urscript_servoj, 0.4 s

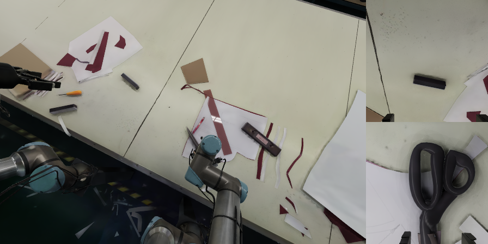R joints 87 -87 129 -132 -90 -51, 420 -239 67, 0 0 -100, -74 67 0, 58. L joints 71 -127 111 -103 -81 -15, 372 409 438, 51 -1 -86, 2 100 0, 88. Camera 294 -178 920, 28 13 -95, 42 -91 0
servoj([1.5237, -1.5141, 2.2526, -2.3100, -1.5732, -0.8828]) # right
rq_move(86) # right
servoj([1.2456, -2.2248, 1.9397, -1.7968, -1.4177, -0.2596]) # left
rq_move(0) # left

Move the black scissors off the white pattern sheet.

servoj([1.5265, -1.4114, 2.2830, -2.4403, -1.5733, -0.8877]) # right
rq_move(87) # right
